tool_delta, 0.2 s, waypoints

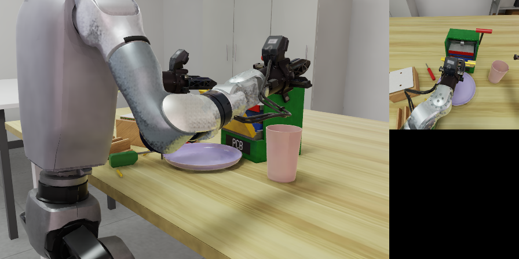R 214 41 751, 78 -25 58, -59 1 80, 0. L 33 95 919, 91 6 40, -40 0 92, 41. Camera 291, 0 22 97, 100 0 0

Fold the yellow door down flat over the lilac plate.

R500500500500500500500 L529497475499505500459
